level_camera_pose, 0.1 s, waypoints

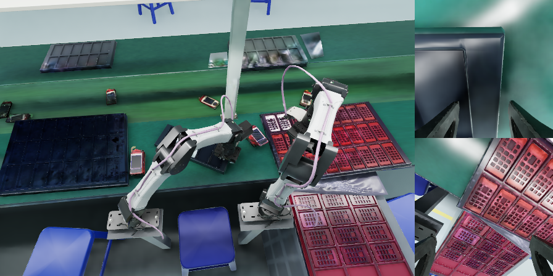R 352 711 445, 0 100 -1, 78 1 62, 89. L 79 912 451, -1 100 1, 91 2 -41, 46. Camera 938, -1 85 53, 100 1 0
R588678361500600499578501562089 L520728363499600501591502459046

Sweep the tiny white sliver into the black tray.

R588678361500600499579500562090 L512720367499600499591500458055
